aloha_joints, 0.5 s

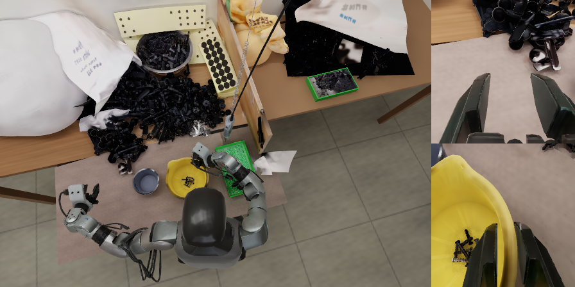R joints -66 -17 36 14 44 58 25, 301 77 74, 14 74 -66, 84 -44 -31, 14. L joints 9 56 68 18 -12 39 -67, 173 477 143, 82 7 -57, 8 -100 0, 39. Camera 18 -8 1108, 34 -1 -94, 1 -100 1
[0.154, 0.974, 1.183, 0.311, -0.207, 0.680, -1.175, 0.47, -1.143, -0.295, 0.634, 0.245, 0.762, 1.011, 0.441, 0.18]

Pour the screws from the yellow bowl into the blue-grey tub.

[0.154, 0.974, 1.183, 0.311, -0.207, 0.680, -1.175, 0.49, -1.194, -0.310, 0.552, 0.154, 0.832, 1.173, 0.381, 0.00]
